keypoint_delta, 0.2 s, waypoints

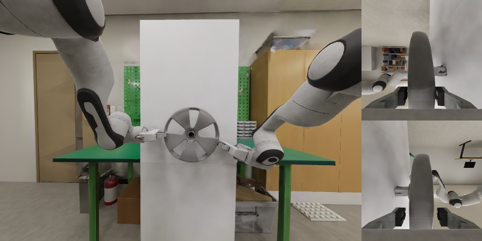R 199 133 566, -94 -35 2, -2 0 -100, 52. L -85 86 573, 100 -2 6, -6 0 100, 44. Camera 254, 0 2 100, 100 -1 0

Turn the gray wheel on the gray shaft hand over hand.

R522510491498503524499502472 L500473497502526488498526498
